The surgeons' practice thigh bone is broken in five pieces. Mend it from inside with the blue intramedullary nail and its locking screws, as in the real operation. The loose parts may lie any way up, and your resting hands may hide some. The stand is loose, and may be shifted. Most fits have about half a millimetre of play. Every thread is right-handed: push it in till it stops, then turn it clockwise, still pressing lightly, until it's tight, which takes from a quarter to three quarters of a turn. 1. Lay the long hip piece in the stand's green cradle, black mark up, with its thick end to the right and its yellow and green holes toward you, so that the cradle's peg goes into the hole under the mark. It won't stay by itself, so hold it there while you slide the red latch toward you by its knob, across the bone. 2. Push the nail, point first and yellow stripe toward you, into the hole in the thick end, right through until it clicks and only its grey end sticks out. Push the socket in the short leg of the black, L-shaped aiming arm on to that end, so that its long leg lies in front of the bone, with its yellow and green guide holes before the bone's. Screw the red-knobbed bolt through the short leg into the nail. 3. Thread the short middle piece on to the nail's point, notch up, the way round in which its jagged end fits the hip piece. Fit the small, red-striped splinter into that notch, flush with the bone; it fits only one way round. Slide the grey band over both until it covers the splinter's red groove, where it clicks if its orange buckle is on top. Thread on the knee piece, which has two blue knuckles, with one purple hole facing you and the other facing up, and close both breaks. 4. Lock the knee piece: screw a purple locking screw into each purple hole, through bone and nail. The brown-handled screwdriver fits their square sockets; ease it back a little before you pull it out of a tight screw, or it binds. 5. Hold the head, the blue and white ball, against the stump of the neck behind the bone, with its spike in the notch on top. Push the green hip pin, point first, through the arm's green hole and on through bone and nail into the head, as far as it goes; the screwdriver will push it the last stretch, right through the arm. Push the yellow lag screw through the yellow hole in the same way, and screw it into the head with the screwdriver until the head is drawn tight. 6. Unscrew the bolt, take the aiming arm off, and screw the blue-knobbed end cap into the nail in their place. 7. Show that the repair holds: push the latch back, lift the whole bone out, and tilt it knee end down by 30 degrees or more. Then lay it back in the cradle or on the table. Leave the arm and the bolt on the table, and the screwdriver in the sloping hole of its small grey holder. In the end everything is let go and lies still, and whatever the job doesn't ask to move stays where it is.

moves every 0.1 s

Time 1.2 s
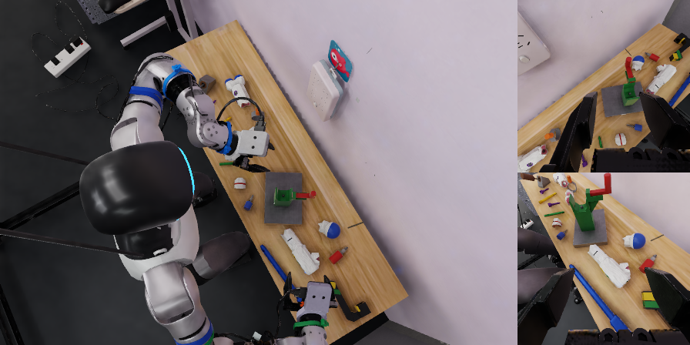C575 R529732251503557582599509490080e482697211 L508706310575565488478508403048e452679353

L511548434503513517500e580496474
L510557447509517515500e561513464
L512562457514521509500
L516561465517524501500
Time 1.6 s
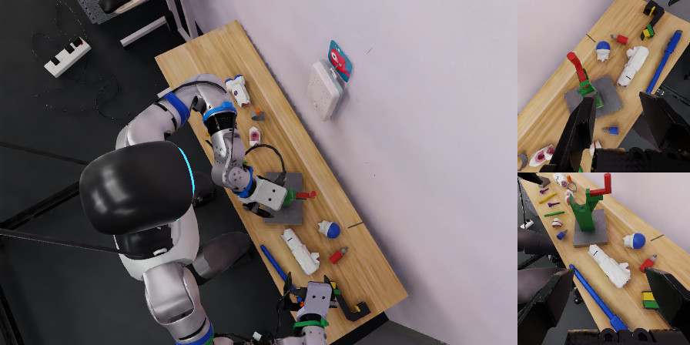C575 R529732251503557582599509490080e482697211 L512725288560577477455509411048e474682342

L516564471519526497500
L515566476521527494500
L515567480523528491500
L514569482524528490500
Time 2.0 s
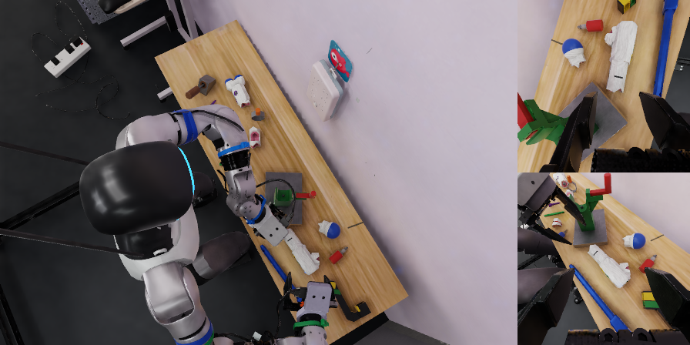C575 R529732251503557582599509490080e482697211 L515748278555580476430528435048e480689327

L512544493517518492500e500518468
L509519500509508494500e498510486
L508501505504502496500
L506497500501502497500
